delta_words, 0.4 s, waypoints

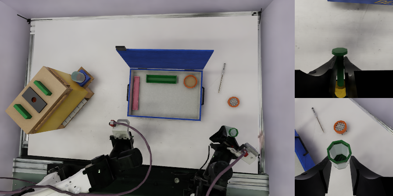R 204 761 -91, 51 39 77, 76 23 -61, 34. L -181 794 -133, 8 87 49, 100 -9 -1, 12. Camera 896, -13 99 5, 99 13 0

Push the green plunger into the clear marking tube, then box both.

R left 114 up 8 near 28 tipnear 4 ccw 15 tipleft 21 close 34 L left 1 up 36 away 35 tipnear 2 cw 12 tipright 7 close 12
